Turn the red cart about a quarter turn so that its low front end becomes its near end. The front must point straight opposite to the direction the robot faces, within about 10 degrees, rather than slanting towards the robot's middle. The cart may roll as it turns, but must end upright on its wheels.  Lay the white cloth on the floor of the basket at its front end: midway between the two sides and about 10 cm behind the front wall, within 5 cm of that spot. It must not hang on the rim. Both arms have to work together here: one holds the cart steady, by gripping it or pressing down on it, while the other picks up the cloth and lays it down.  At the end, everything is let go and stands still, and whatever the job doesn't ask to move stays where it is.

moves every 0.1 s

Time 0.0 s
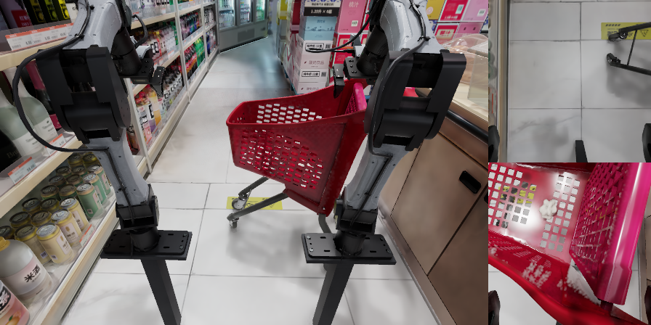C534 R573559424500589546600501499098 L427561430500589545600500499098

R494503502500506502500
R489505503500513504500
R483507505500520506500
R483506505500526507500
R483506505501530508495
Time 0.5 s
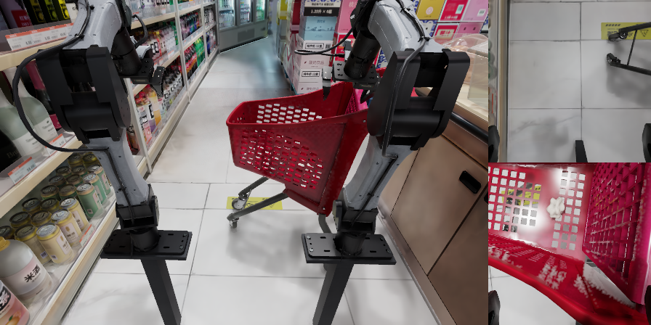C534 R566563426501590544599507485097 L427561430500589545600500499098

R485506505501532508495
R485507506501534508500
R486507507501534508500
R485509509500534508500
R485510509500534508500
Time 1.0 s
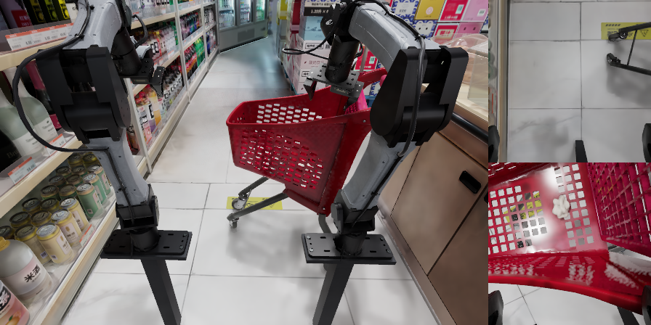C534 R557566428507591541586515452094 L427561430500589545600500499098

R485509509501534508495
R485507508501534508495
R485506508502533507495
R484505509502533507500
R483501510503533507500
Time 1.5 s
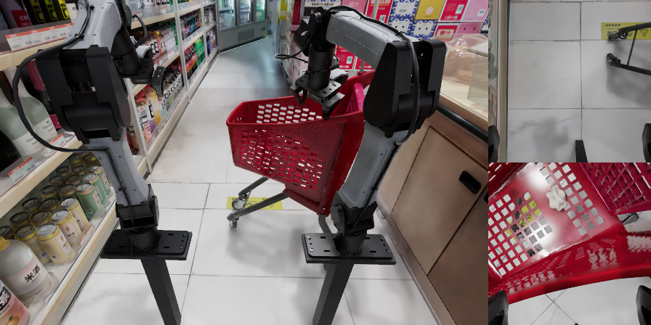C534 R549573429513594532562518424087 L427561430500589545600500499098

R483499511504533508500
R482498512505533508500
R482499511505532508500
R488496509505524505500
R489496508505522504495
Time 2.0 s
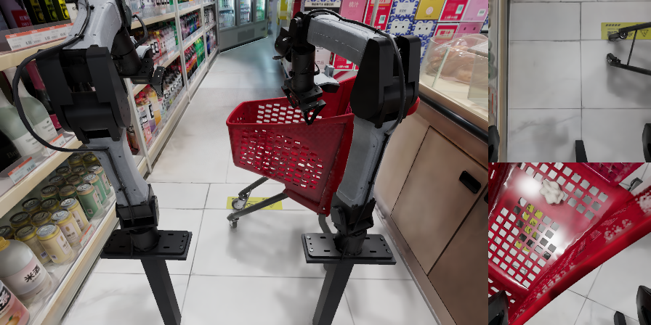C534 R542576432515595527531521407086 L427561430500589545600500499098

R490495509505519504495
R489496509505518504500
R492496508504515503500
R492495507504513502500
R492495507504512502500
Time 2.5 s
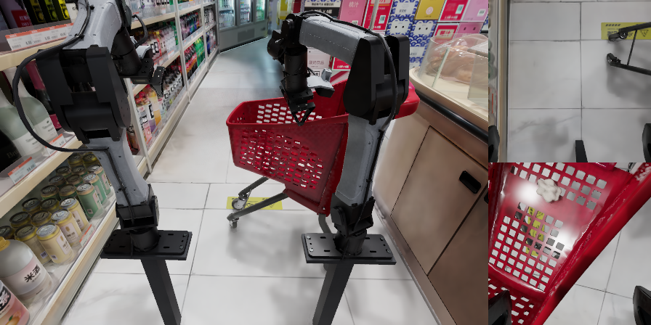C534 R538578433515596525513523404082 L427561430500589545600500499098

R491495507504512502500
R492496507503512502500
R493495507503510502500
R495494506504507501500
R497493505504504501500
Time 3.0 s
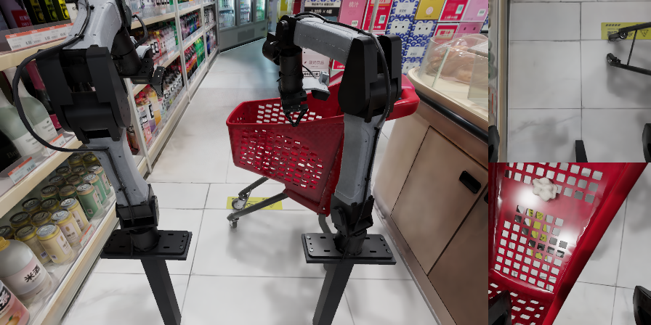C534 R536579433516596523501523403082 L427561430500589545600500499098

R497493505503502500500
R498493504503501500500
R498492505503501500500
R499494503
R500496503
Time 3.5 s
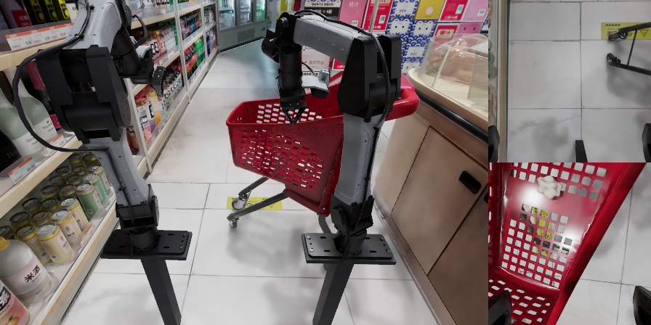C534 R535577434515596525499525403082 L427561430500589545600500499098

hold
hold
hold
hold
R502507500497500499493
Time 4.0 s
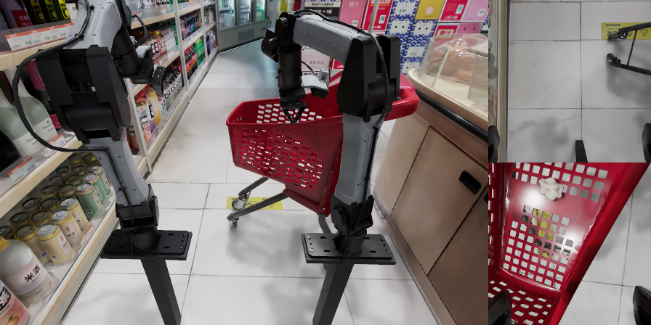C534 R535577435516595525499526403081 L427561430500589545600500499098

R505515500494501498493
R507524500490502496488
R509527499488503496491
R510527499488503497500
R511523498490503498494
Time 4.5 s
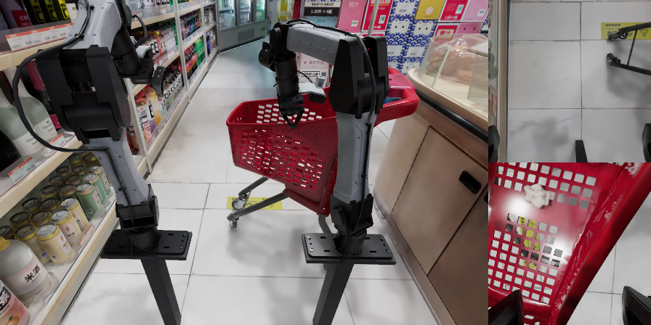C534 R536583436521596516499517401067 L427561430500589545600500499098

R509520497491503498494
R508519495491502499500
R507519495491502499500
R507517495492502499500
R506517494491502500500
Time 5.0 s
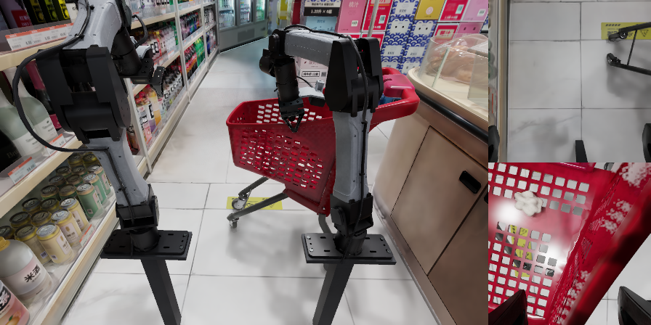C534 R538588436524597509497510401062 L427561430500589545600500499098

R506517494491502500500
R506517495492502500500
R505513495493501500478
R504511494494501501478
R504509494495501501490
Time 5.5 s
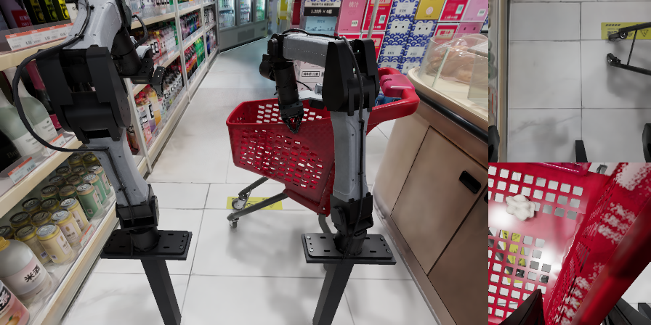C534 R539590436526596505496506400041 L427561430500589545600500499098

R504508495496501501500
R504508495496501501500
R504508495496501501500
R503507495496500501460
R500505497498500501460
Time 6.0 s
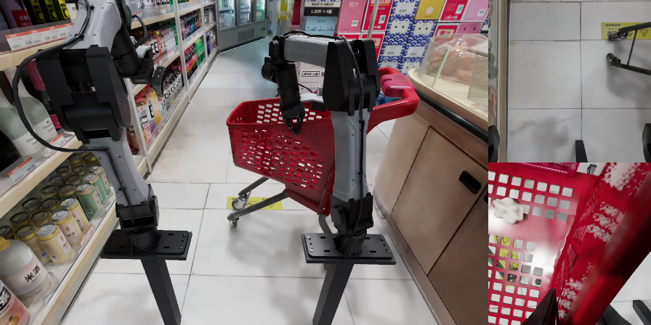C534 R540592434525597500493502400022 L427561430500589545600500499098

R501502501500498500479
R499502501499493499482
R496502498498492500483
R495502497497492500485
R494502497497492500486
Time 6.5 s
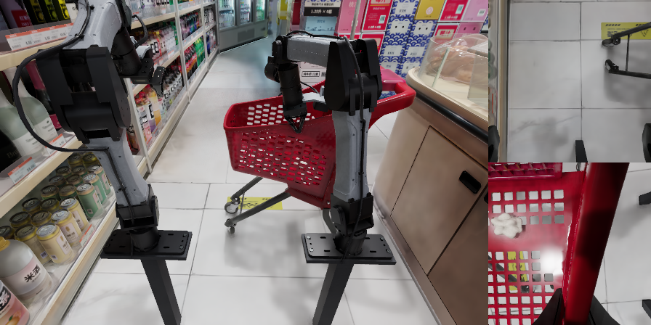C534 R542592435526597502489505401013 L427561430500589545600500499098

R494502497497493500488
R494502498497494501489
R495502498498496501491
R496502499499499501492
R500502499500504501492
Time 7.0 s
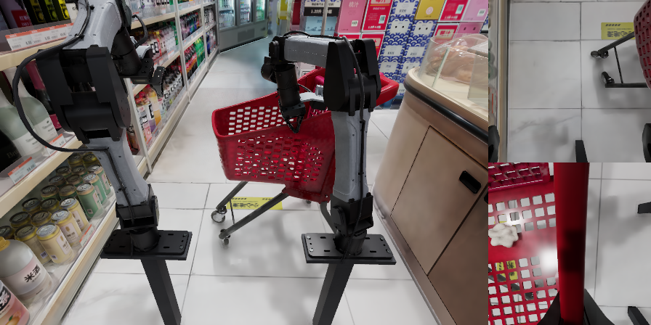C534 R540592435526597503502503400009 L427561430500589545600500499098

R503502499500508501492
R504502500500510501492
R504502500501510501492
R504502500501510501492
R504502500500510501492
R504502499500510501492
R504502500501510501492
R504502500501510501492
R504502500500510501492
R504502500500510501492
R504502500501510501492
R502502499501509501492
R502502499500509501492
R502502499500509501492
R502502499500509501492
R502502499501509501492
R502502499501509501492
R502502499500509501492
R502502499500509501492
R502502499501509501492
R502502499501509501492
R502502499500509501492
R502502499500509501492
R502502500501508501492
R501502500501508501492
R501502501500506501492
R500502502500505501492
R499501503501503501492
R498501505501501501492
R496502507501497502492
R495501510501494502492
R494501511500490502492
R492501514500486502492
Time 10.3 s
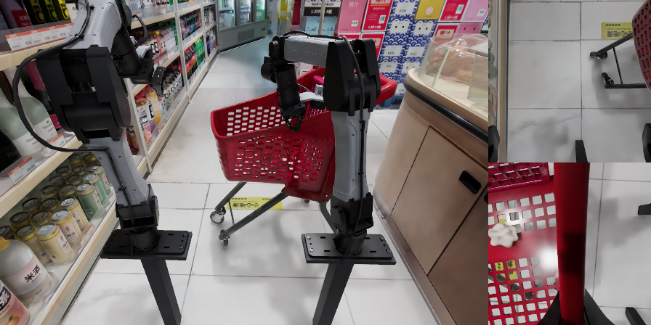C534 R540592436526597504505502400009 L427561430500589545600500499098

R490501517500481502492
R487501518501477502492
R483501519500473503492
R481501519500471503492
R479501519499469503492 L502501501
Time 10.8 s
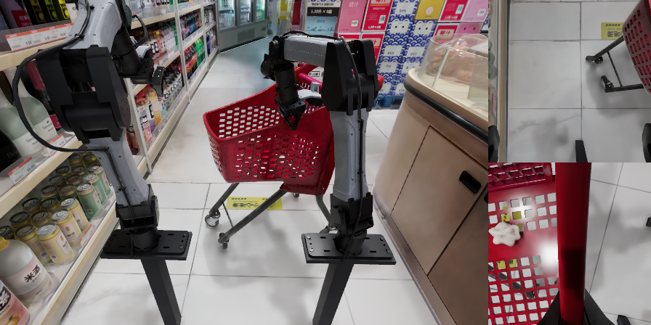C534 R538592442524597510523504403010 L427561430500589545600500499098

R477501518499468503492 L504502502
R476501517499467504492 L507503503
R475501516498466504492 L511504504500501500500
R475501516498466504492 L515506507
R474500516498466504492 L518507508499500499500
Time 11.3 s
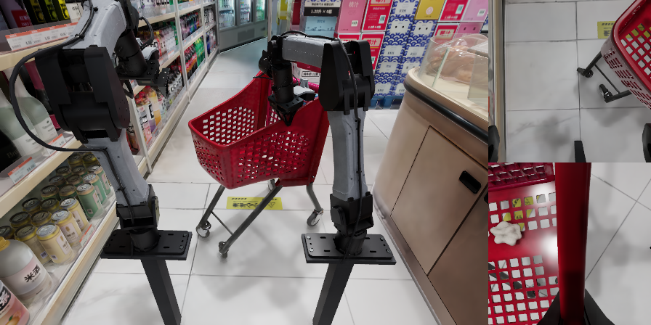C534 R535592449519597518553505415010 L431563432502590544600500496098

R474500515498467505492 L521509509499500499500
R474500515498467505492 L523510511499500499500
R474500514498468505492 L527513512498500499500
R475500514498469505492 L529514513498500500500
R476500513498470505492 L530515514498500500500
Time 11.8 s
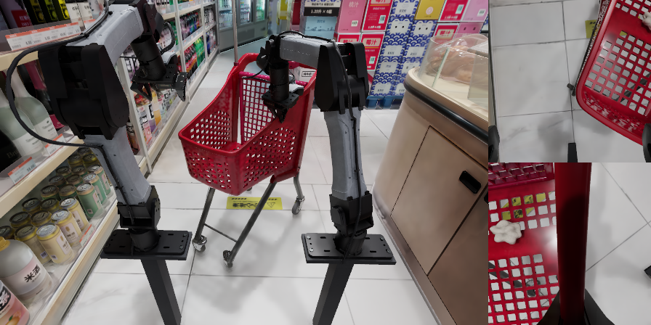C534 R529592455512597522578505437010 L443567436505590543600500490098

R477500512498471506492 L531515514498499500500
R478500512498473506492 L532516514498499500500
R479500511498474506492 L532516515498499499500
R480500510499477506492 L531516514498499499500
R482500509499479506492 L530515514498499500500
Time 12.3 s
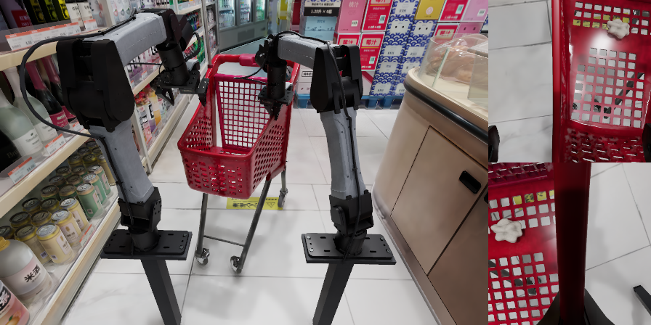C534 R525592460504597524592506462010 L457573441507591540599499486098

R483500508498481506492 L529513513499500500500
R485500508498484506492 L525510512
R487500506498488506492 L517504510
R488500504498490505492 L514501509501498499500
R489500503499492505492 L513501509
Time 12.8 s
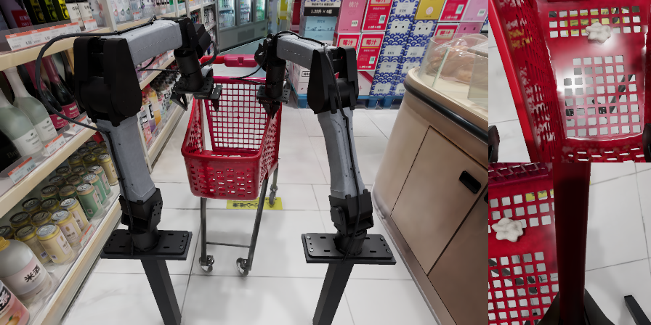C534 R522592463499597524597506477010 L465578444507593537599499484098

R490500503499493506492 L514499510502499499500
R491500502498495505492 L512496509
R491500502498495505492 L510494510503500499500
R490500503499495505492 L510493510503500499500
R490500502499495505492 L511494510503500499500
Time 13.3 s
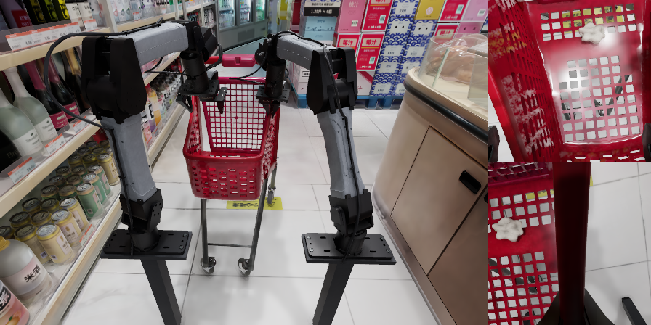C534 R522592463499597523598506480010 L468580445507593535599499483098

R491500502498495505492 L510494509503499499500
R490500502498495505492 L509493509504499499500
R490500502499495505492 L508493509504499499500
R490500501499495506492 L507492508504499499500
R491500500498496505492 L506493508503499499500
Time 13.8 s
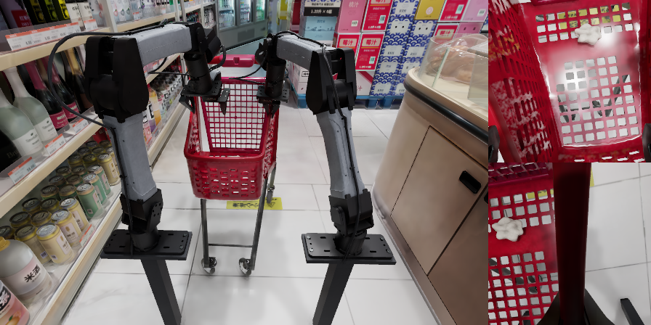C534 R522592464498597523598506482010 L470581446507593535598499483098

R491500500498496505492 L506492508503499499500
R490500500499497505492 L505492507503499499500
R491500499499497505492 L505492506503499499500
R492500498499498505492 L504492506503499499500
R493500498499499504492 L503494505503499499500
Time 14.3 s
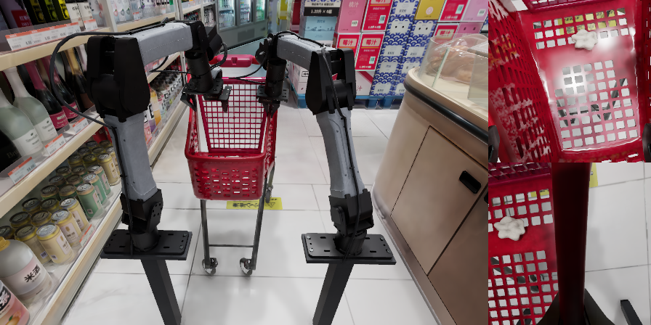C534 R521592464496597523599508485010 L471580447508593536598499483098

R494501498499500503492 L501497503
R495500498 L501498502
R496500498
R496500498
R496500498
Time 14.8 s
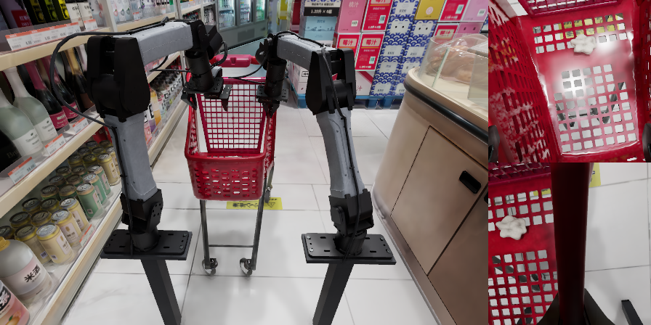C534 R520592464494597523599509486010 L471579448508592538599498484098

R496500498
R497500498
R497500498
R497500498
R497500498
R497500498
R497500498
R497500498
R497500498
R498500498
R498500498
R498500499
R498500499
R498500499
R498500499
R498500499
R498500499 L503510504
L505520509
L506534511
L506547509495500502500
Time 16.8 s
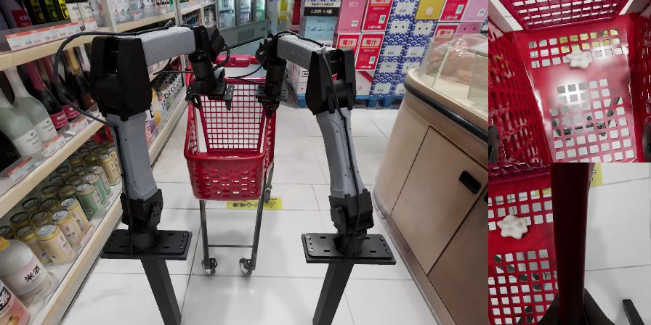C534 R520592464494597522599510486010 L474582453510590543599497483098

L504545505494500503500
L504544504494500502500
L505544507496500502500
L505545507496500502500
L504550506494500502500
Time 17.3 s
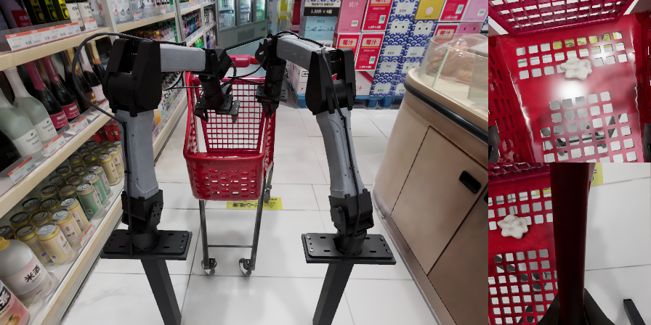C534 R520592464493597522599510486010 L478597460510590542598497482098

L504550506495499502500
L504547506495499502500
L504548505494499502500
L504549506495500502500
L504548505495500502500
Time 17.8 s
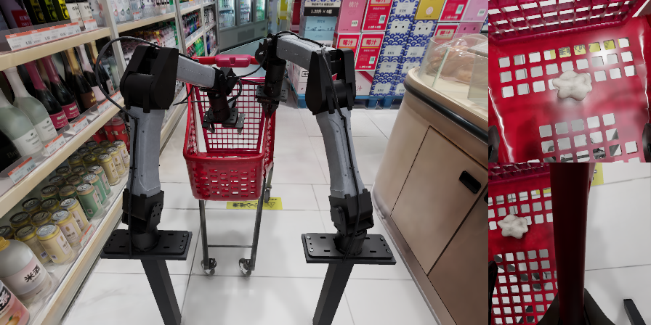C534 R519592464493597522598510486010 L482612468510590542598497483098

L503546502495500503500
L503541501495500502500
L501536500496499502500
L500531499496499502500
L498524497496499502500
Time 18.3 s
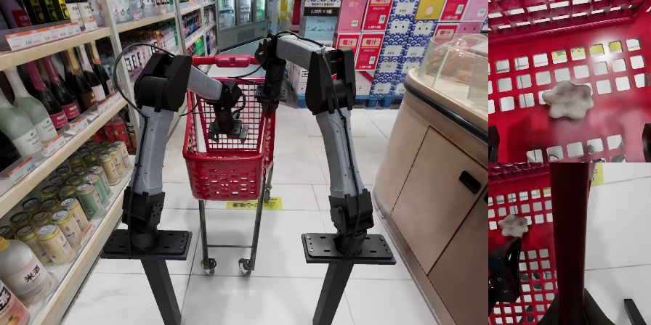C534 R519592464493597522598510486010 L484624472509591540598498482098

L499521496496499502500
L499517498
L500515500
L500513501
L500512502
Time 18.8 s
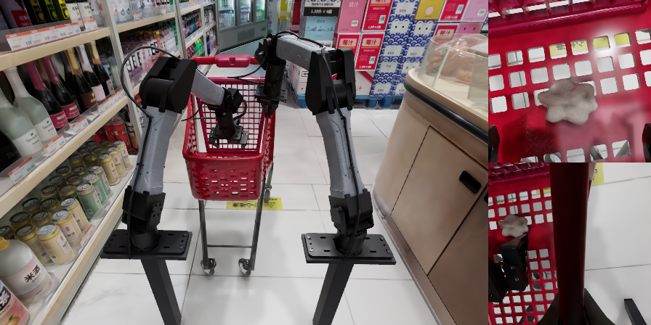C534 R519592464493597522598510486010 L484630472508592538598499483098

L501510503
L501508503
L501505502
L500503501
hold
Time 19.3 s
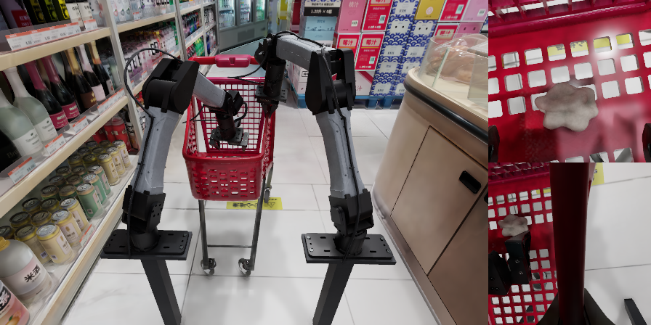C534 R519592464493597522598510486010 L485632473508592537599499483098

hold
hold
hold
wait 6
L500510501
L500520503
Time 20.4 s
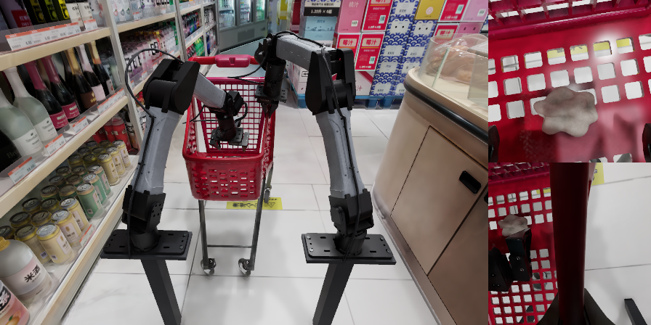C534 R519592464493597522598510486010 L485633474508592539599498483098

L498531501499501500495
L495537498498501501495
L493536494496501501495
L491536490495501502500
L492530490495501502500
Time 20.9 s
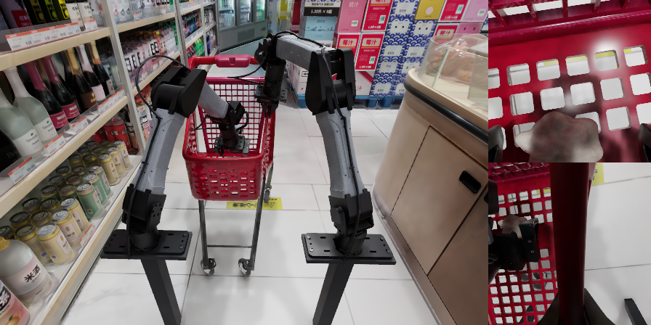C534 R519592464493597522598510486010 L487643477509591541599498483093

L492524490495502502500
L492518490496502502495
L493513490497502501495
L493511490496502501490
L492511488496501502490
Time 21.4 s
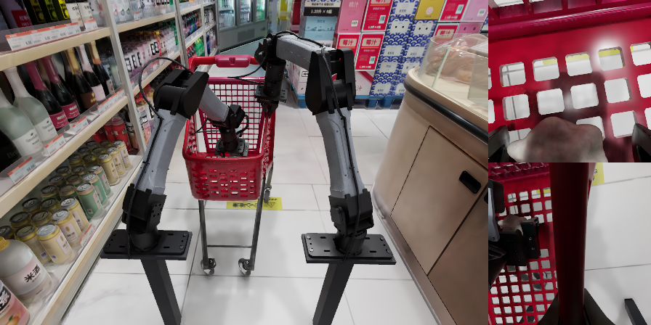C534 R519592464493597522598510486010 L487645478509591541599498483084

L493510489496502502490
L492510489496502502490
L494508491497501501490
L495505494497501501490
L497502497498500500490
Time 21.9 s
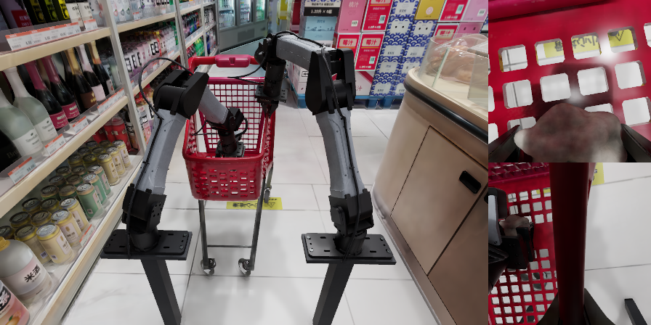C534 R519592464493597522598510486010 L485648475508592538598499482064

L499500499499500500490
L500499500500500500490
L500499500500500500490
L500499500500500500490
L500499500500500500495
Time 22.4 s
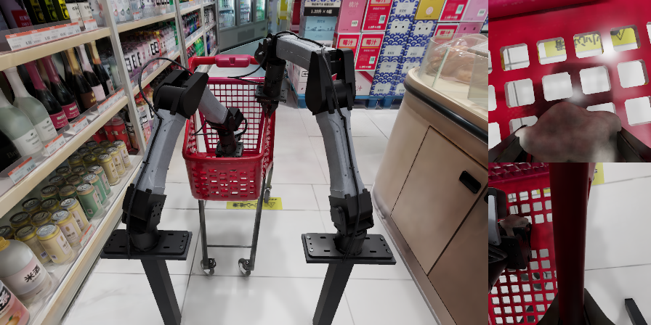C534 R519592464493597522598511486010 L485648475508592538598499482056

L500499500500500500495
L500490496500500500495
L500481492500500500505
L500469489
L501458488
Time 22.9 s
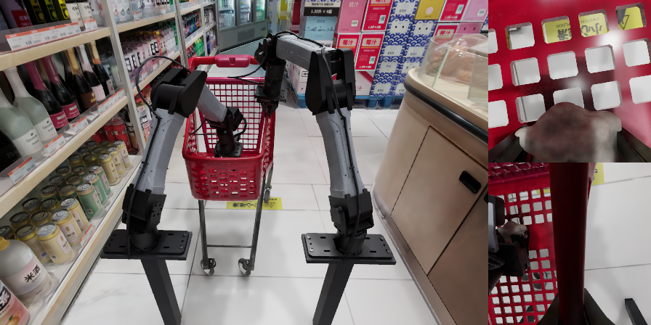C534 R519592464493597522598511486010 L483647471506594534598500482056

L503462496504500498500
L506469503506500497500
L506480503505500497500
L505486502503500498500
L505485502504500498500
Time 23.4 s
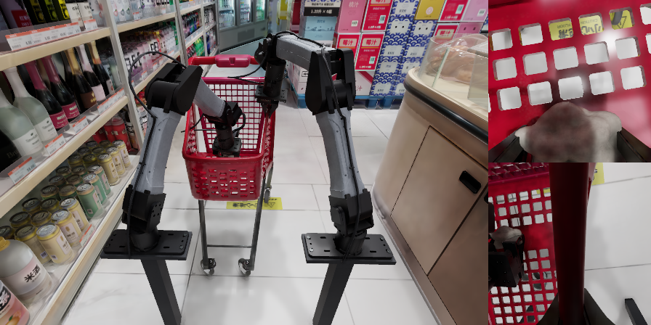C534 R519592464493597522598511486010 L482641470506594535598500482056

L505484503504500498500
L505485503504500498500
L505490503503500498500
L504496501
L502500500
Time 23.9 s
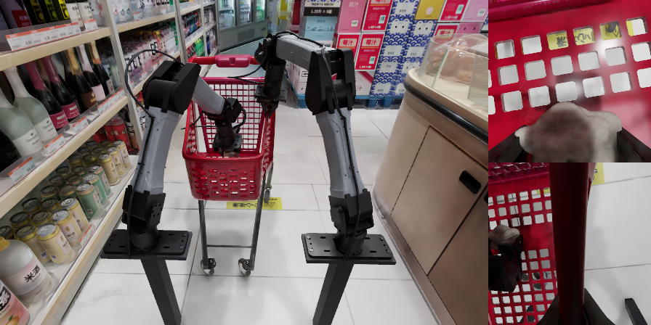C534 R519592464493597522598511486010 L484637471508592538598499482056

hold
hold
L500498490499499500500
L499497479
L499495467497500501500
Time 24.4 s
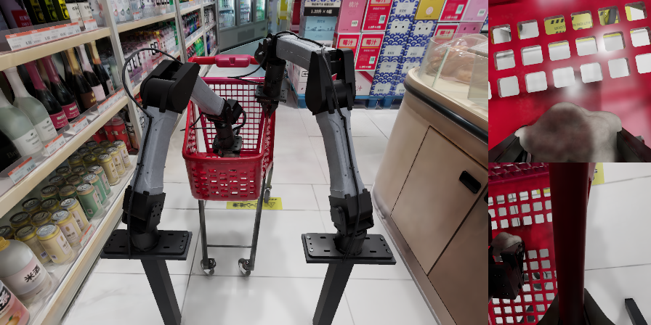C534 R519592464493597522598511486010 L483637466508593536598499482056

L499494462497500501500
L498495468497499500500
L496496466496499501500
L495498463495499501500
L495498460495499502500
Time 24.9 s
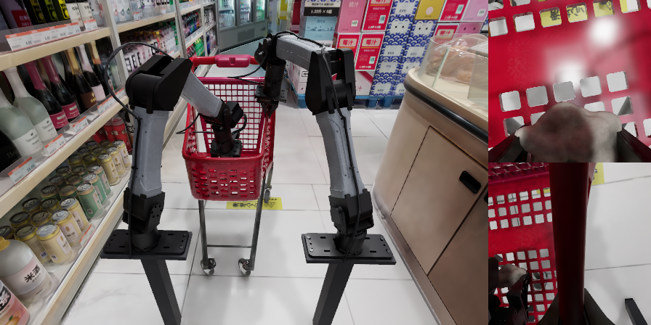C534 R519592464493597522598511486010 L484634451508594533598498481056

L496498459495499502500
L496499460495499502500
L495500463496499502500
L495501476497498502500
L494508483497498502500
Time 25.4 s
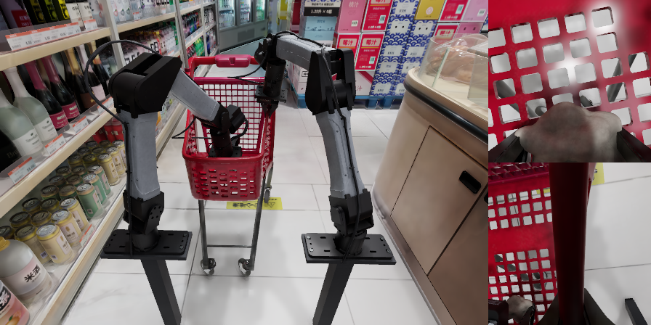C534 R519592464493597522598511486010 L484633437509595529598497481056

L494515487498498502500
L494518487498499503500
L496515490
L497512493
L496512495
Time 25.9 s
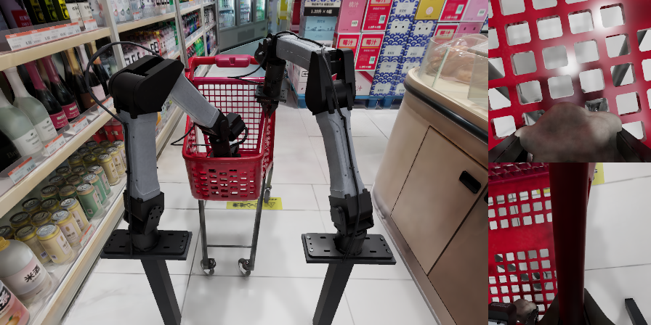C534 R519592464493597522598511486010 L483637432509596527598497481056

L495512496
L495513497499499503500
L495514496499499503500
L495514497499499503500
L494513497498499504500
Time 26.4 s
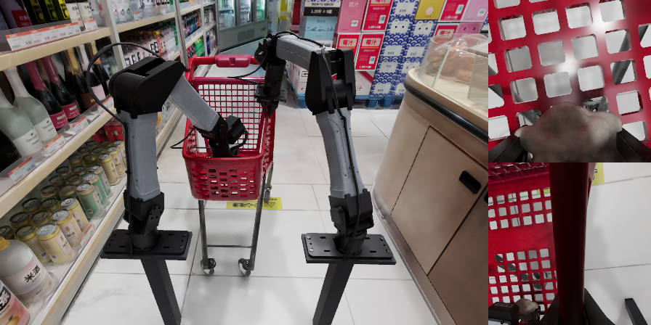C534 R519592464493597522598511486010 L483639431510595528598496481056

L494511498498499504500
L494511498498499504500
L494511498498499504500
L494511498498499504500
L495509498498500504500
L496506499
